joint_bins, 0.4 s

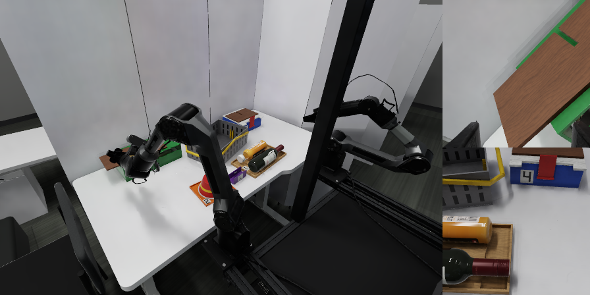R joints 8 -1 -24 2 57 -3, 119 -289 250, 88 12 -45, 13 -99 0, 100. L joints 27 108 -51 48 -42 15, 470 429 162, 94 -6 -34, -29 -69 -66, 54. Camera -306 599 662, 64 -55 -54, -65 -76 0

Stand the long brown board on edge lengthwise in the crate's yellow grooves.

128 128 128 128 128 128 255 132 145 126 114 107 200 142
